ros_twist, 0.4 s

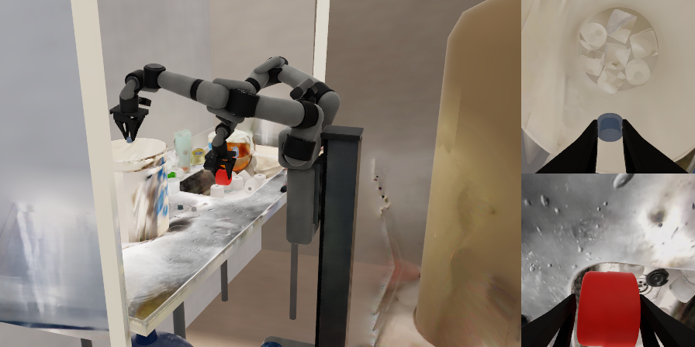R 347 -38 107, -4 -13 -99, 100 -3 -3, 50. L 530 281 331, 12 -9 -99, -99 -3 -12, 20. Base. Camera -339 1697 796, 28 -90 -34, -96 -30 0

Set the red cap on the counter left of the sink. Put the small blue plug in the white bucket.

right_twist: {linear: {x: -0.006, y: 0.112, z: -0.023}, angular: {x: 0.05, y: -0.02, z: 0.28}}
right_gripper: {position: 0.030}
left_twist: {linear: {x: 0.005, y: -0.008, z: 0.019}, angular: {x: -0.01, y: -0.05, z: -0.01}}
left_gripper: {position: 0.005}
cmd_vel: {linear: {x: 0.000, y: 0.000}, angular: {z: 0.000}}
